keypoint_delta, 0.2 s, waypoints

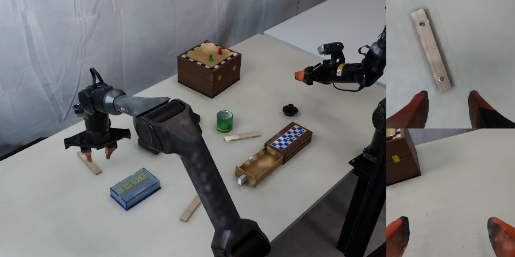R 359 764 1215, -56 45 69, 82 20 53, 71. L -252 805 883, -14 97 19, 94 7 33, 36. Camera 870, 0 63 78, 100 0 0

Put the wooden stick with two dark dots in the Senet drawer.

R500500500496499497503501502 L490499506486495515500499506
